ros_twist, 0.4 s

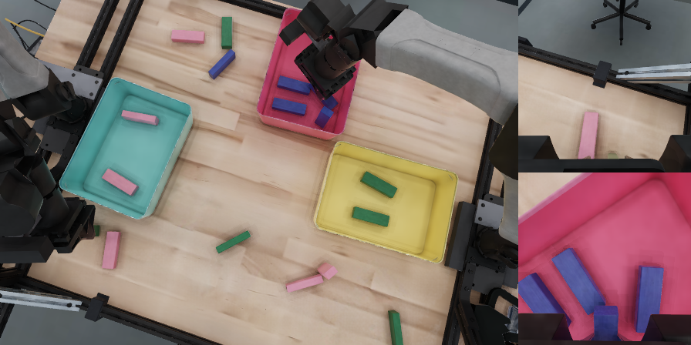R 202 -48 30, 10 22 -97, 86 -50 -2, 21. L -229 314 76, -64 -23 -73, -33 94 -1, 38. Camera -119 1 710, 16 5 -99, 31 -95 0

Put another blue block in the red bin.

right_twist: {linear: {x: 0.003, y: 0.002, z: -0.015}, angular: {x: -0.01, y: 0.01, z: 0.00}}
right_gripper: {position: 0.008}
left_twist: {linear: {x: 0.000, y: 0.000, z: -0.001}, angular: {x: 0.00, y: -0.01, z: 0.00}}
left_gripper: {position: 0.039}
